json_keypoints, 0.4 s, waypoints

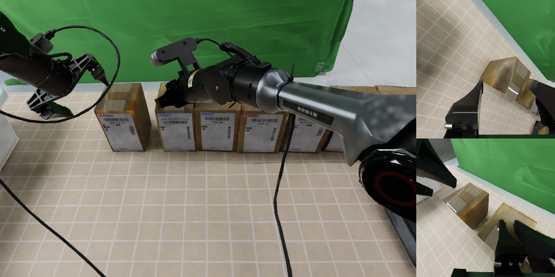R 480 83 156, 63 50 -60, 62 -78 -1, 23. L 447 271 173, 49 -14 -86, 48 -78 41, 95. Camera 14 1 519, 67 2 -75, 0 -100 -2
{"right": {"points": [404.5, 22.8, 227.8, 466.4, 99.9, 156.5, 492.9, 66.6, 156.3]}, "left": {"points": [388.1, 287.9, 275.9, 475.1, 225.8, 196.5, 419.6, 315.4, 149.4]}}

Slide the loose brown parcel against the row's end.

{"right": {"points": [403.9, 22.4, 225.3, 464.9, 98.6, 152.5, 491.0, 65.9, 152.1]}, "left": {"points": [400.8, 332.9, 233.4, 506.1, 284.4, 169.9, 418.9, 307.4, 105.0]}}
